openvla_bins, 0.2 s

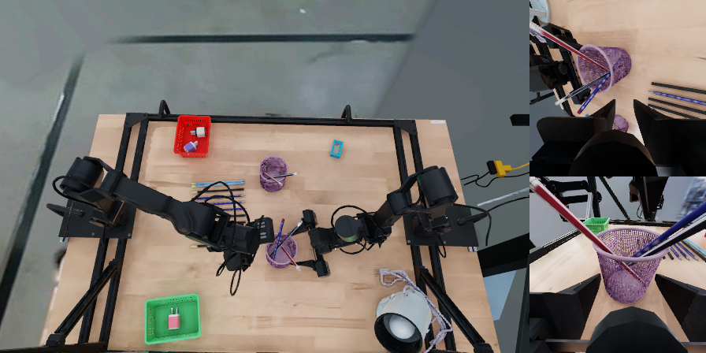R 76 208 988, -92 29 25, -18 -90 39, 76. L -33 160 932, 46 19 87, -88 22 41, 25. Camera 1036, 2 -40 -92

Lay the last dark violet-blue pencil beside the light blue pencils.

128 128 128 128 128 128 119 140 123 123 146 134 155 81
